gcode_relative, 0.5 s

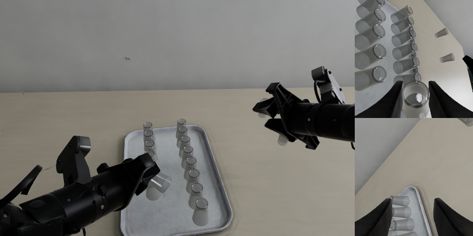R 413 -207 141, 75 44 -50, -15 -62 -77, 44. L 277 39 122, 72 -54 -44, -2 -64 77, 26. Camera 6 -21 462, 78 1 -63, 0 -100 -2

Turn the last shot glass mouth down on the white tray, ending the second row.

T1 G91 G1 X20.3 Y-42.8 Z-15.6 A-20.2 B-2.9 C1.5 S44.9
T2 G91 G1 X-5.2 Y-3.2 Z-28.4 A18.5 B-5.4 C-5.8 S21.4
